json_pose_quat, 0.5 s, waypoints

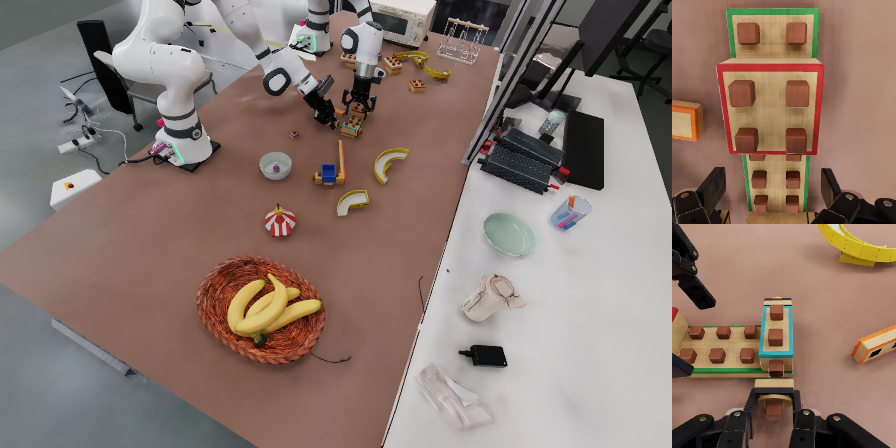R 406 -108 31, 70 5 -71, 8 -100 1, 31. L 470 -19 40, 2 -25 -97, 100 8 0, 82. Camera 851 -1151 851, -20 55 -81, 90 43 7
{"right": {"position": [0.406, -0.108, 0.031], "rotation": [0.013, -0.923, -0.039, -0.382], "gripper": 0.031}, "left": {"position": [0.470, -0.019, 0.040], "rotation": [0.093, 0.672, 0.730, -0.086], "gripper": 0.082}}

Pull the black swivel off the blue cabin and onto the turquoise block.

{"right": {"rotation": [0.013, -0.924, -0.039, -0.381], "gripper": 0.000}, "left": {"position": [0.471, -0.028, 0.014], "rotation": [0.095, 0.673, 0.729, -0.088], "gripper": 0.081}}
